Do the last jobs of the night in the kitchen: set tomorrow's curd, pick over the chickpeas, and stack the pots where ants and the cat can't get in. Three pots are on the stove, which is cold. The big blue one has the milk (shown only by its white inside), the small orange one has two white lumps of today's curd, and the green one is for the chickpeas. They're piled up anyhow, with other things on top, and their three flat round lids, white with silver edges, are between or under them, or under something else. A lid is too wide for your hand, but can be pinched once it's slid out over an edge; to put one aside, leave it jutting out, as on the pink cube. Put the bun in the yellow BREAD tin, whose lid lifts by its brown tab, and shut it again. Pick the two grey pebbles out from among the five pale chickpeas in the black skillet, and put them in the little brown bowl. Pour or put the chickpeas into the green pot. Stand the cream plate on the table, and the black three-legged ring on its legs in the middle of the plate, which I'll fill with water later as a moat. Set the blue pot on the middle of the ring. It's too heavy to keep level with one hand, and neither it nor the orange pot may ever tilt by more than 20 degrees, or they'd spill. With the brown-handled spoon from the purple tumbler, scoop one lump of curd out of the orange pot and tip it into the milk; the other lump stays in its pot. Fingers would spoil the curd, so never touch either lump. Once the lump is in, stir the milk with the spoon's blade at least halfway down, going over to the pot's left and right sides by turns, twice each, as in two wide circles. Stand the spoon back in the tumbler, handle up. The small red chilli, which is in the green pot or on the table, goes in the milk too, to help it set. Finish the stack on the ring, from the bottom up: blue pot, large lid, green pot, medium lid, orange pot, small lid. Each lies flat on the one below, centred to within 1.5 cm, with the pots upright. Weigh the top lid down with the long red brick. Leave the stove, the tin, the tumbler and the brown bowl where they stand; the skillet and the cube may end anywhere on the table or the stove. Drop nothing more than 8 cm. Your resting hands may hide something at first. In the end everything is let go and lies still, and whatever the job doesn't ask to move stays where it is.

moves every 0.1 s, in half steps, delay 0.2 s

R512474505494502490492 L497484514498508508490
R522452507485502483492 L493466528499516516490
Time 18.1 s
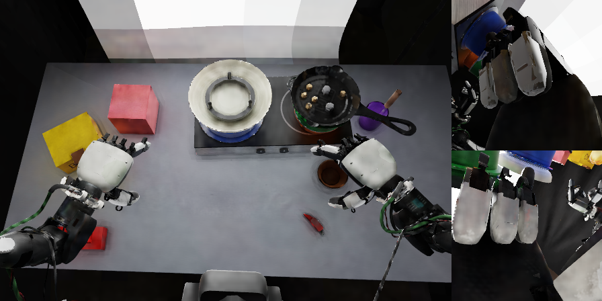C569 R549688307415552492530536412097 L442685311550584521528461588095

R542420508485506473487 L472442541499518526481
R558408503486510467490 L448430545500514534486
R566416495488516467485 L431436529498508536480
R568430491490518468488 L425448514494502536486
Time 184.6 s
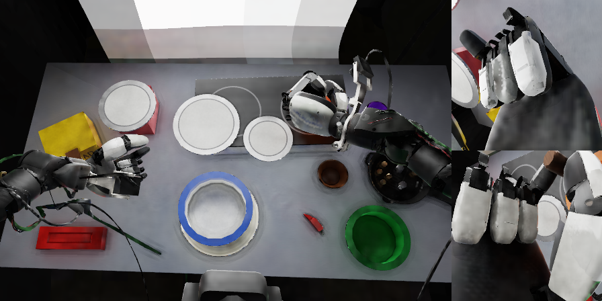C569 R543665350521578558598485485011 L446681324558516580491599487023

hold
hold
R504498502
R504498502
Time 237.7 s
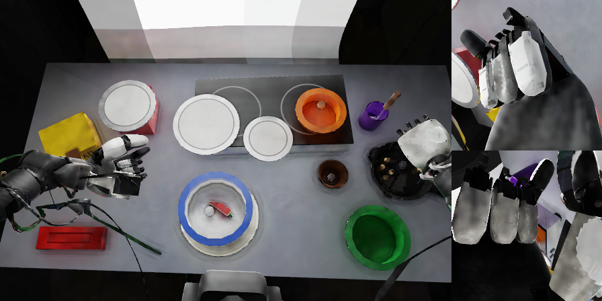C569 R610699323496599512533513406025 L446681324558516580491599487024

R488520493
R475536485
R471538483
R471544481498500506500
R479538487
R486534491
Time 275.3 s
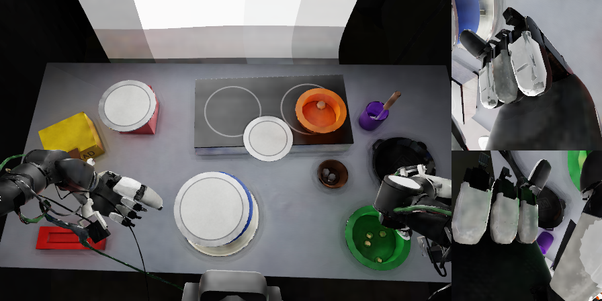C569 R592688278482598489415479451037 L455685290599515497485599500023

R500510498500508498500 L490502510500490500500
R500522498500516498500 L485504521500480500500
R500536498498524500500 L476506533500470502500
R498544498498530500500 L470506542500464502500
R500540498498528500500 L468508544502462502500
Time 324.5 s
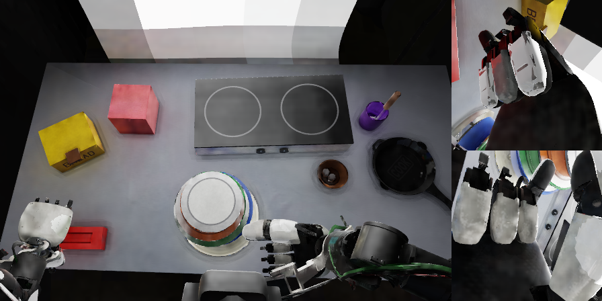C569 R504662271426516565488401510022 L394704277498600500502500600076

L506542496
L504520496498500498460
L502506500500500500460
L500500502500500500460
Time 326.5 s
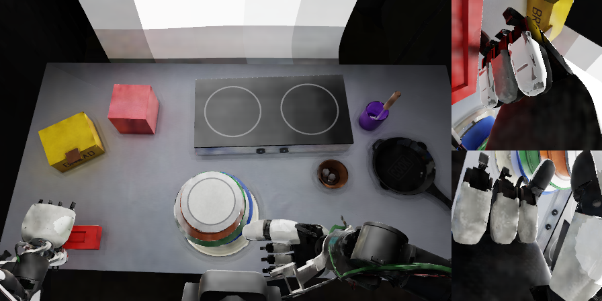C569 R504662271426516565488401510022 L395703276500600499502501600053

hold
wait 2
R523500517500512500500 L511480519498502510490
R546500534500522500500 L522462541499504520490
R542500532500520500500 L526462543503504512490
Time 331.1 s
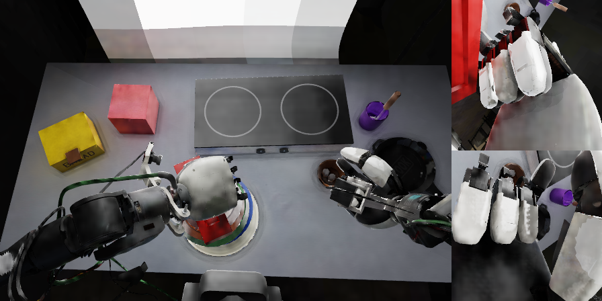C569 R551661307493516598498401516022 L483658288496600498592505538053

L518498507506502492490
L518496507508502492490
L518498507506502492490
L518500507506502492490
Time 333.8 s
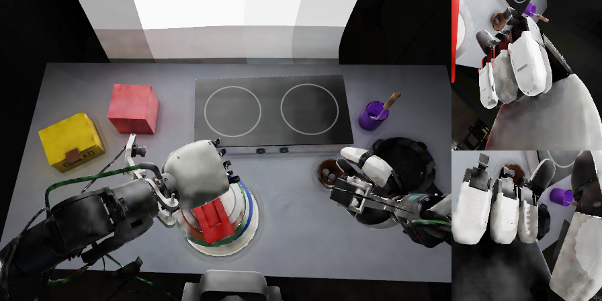C569 R551661307493516598498401516022 L476650292500600500584500554069

L423496518500458502500
L423496518502460502500
L425498518502460500500
L423498518500458500500
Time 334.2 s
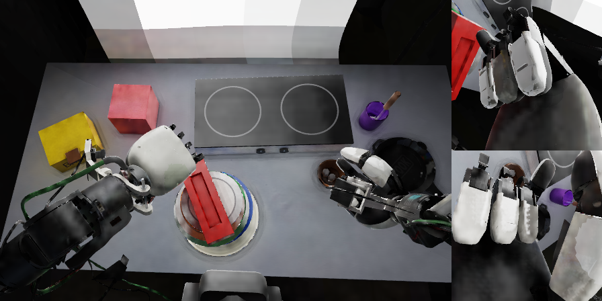C569 R551661307493516598498401516022 L462649297499600501565500576069

L423498518498458502500
L429498517500460502500
L453500512500474502500
L460500508500480500500
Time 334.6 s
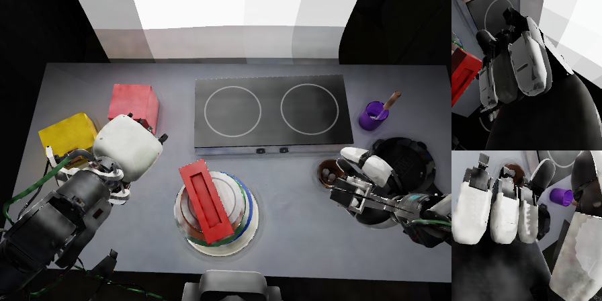C569 R551661307493516598498401516022 L448649300499600501542500591069

L462498508498480498500
L460498510500478500500
L466500508500482500500
L480500503498490502500
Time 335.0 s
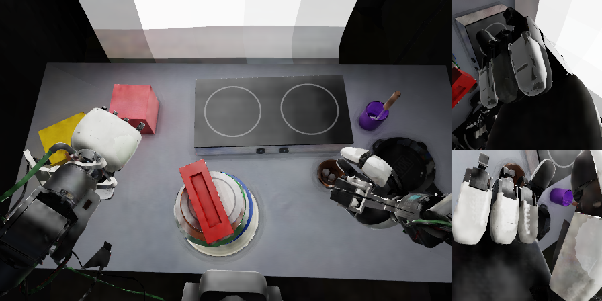C569 R551661307493516598498401516022 L441648302499600501529500596069

L482500503498490500500
L482500503500490500500
L484500505500490500500
L484500503500492500500
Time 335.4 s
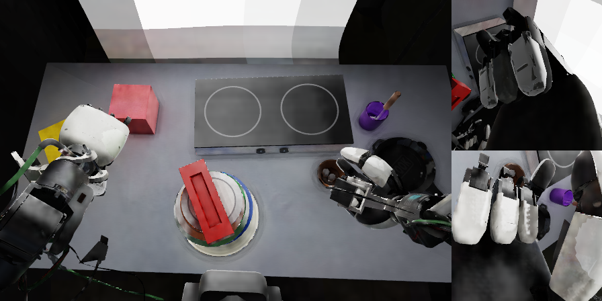C569 R551661307493516598498401516022 L437648303499600500522500597069

L482500503500492502500
L484500503500492500500
L488502503498494500500
L494502500
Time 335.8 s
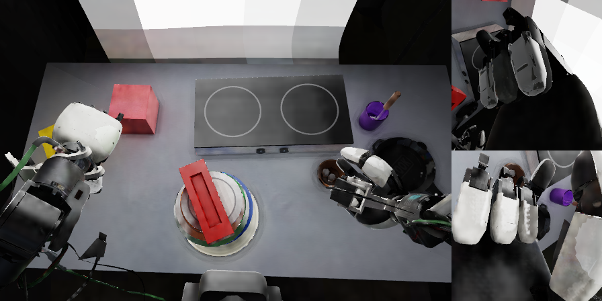C569 R551661307493516598498401516022 L434648304498600501517500599069

hold
hold
hold
hold
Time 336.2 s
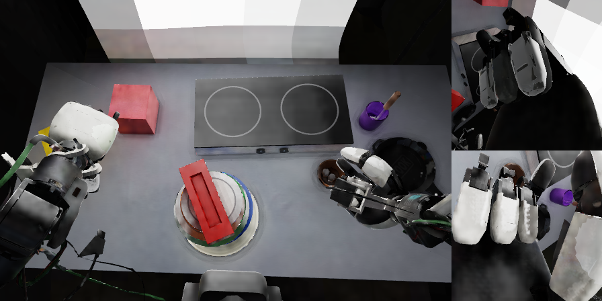C569 R551661307493516598498401516023 L433648304498600500516500599069

hold
hold
hold
hold
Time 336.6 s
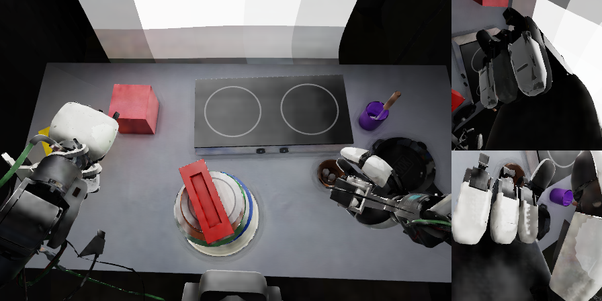C569 R551661307493516598498401516023 L433648304498600500516500599069

hold
hold
hold
hold
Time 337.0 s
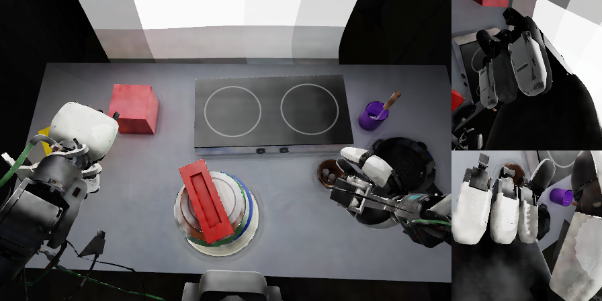C569 R551661307493516598498401516023 L433648304498600500516501599069

hold
hold
hold
hold
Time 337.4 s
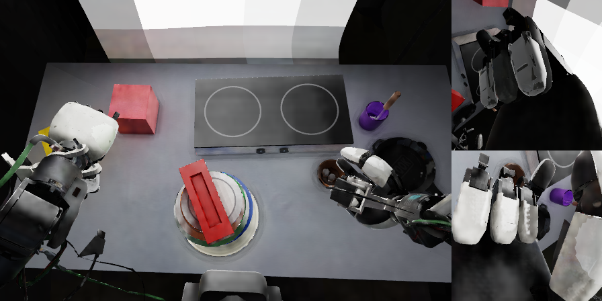C569 R551661307493516598498401516023 L433648304498600500516501599069

done
